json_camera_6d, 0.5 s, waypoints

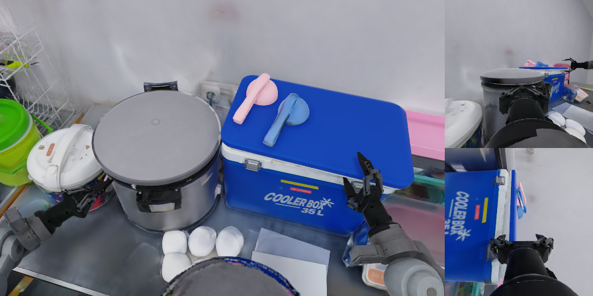R 326 44 778, -15 -76 63, 1 -64 -77, 102. L -312 92 847, 73 -52 45, 69 57 -46, 0. Camera 1027, 2 -64 -77
{"right": {"position": [0.326, 0.044, 0.778], "rotation": [-0.989, 0.105, -0.105, 0.015, -0.636, -0.771], "gripper": 0.102}, "left": {"position": [-0.312, 0.092, 0.847], "rotation": [0.019, -0.643, -0.766, 0.686, 0.566, -0.457], "gripper": 0.000}}

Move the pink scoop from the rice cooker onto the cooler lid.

{"right": {"position": [0.325, 0.036, 0.786], "rotation": [-0.990, 0.092, -0.104, 0.021, -0.640, -0.768], "gripper": 0.102}, "left": {"position": [-0.303, 0.088, 0.852], "rotation": [0.020, -0.645, -0.764, 0.684, 0.566, -0.461], "gripper": 0.000}}
